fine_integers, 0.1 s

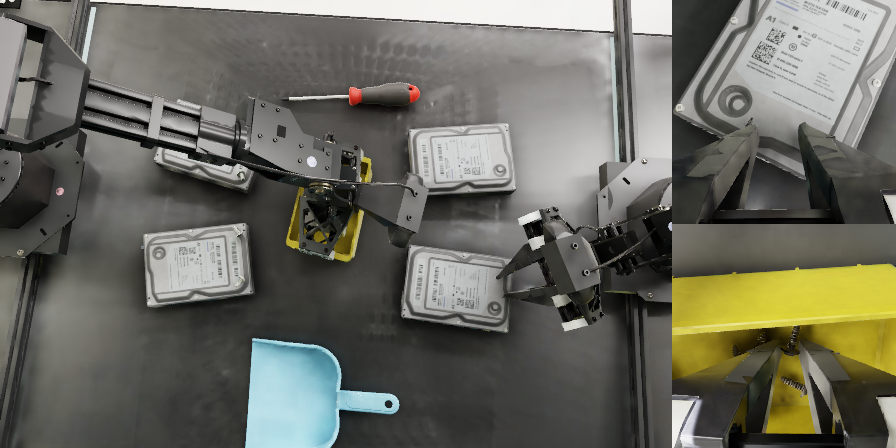R 7 -2 21, 2 6 -100, 98 -20 1, 9. L 94 240 44, 27 -65 -71, -92 -39 0, 20. Camera 175 22 774, -20 -3 -98, -7 100 -1
677,-197,2076,-24138,-19615,-845,898,9363,24038,4362,21390,-14260,8826,1996

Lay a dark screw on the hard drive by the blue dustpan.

1215,271,5686,-24094,-19555,-1048,0,9344,24206,4196,21502,-14317,8683,1999
